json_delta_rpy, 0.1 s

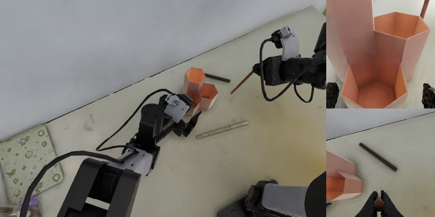R 305 -400 169, 68 15 -72, -10 -95 -29, 6. L 340 -214 45, 29 -91 -31, -95 -31 -1, 84. Camera 104 -2 700, 37 -19 -91, -46 -89 0

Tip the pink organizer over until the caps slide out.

{"right": {"position": {"x": 0.0, "y": 0.0, "z": -0.3}, "grip": 0.00}, "left": {"position": {"x": 1.2, "y": -2.4, "z": -1.0}, "grip": 0.89}}
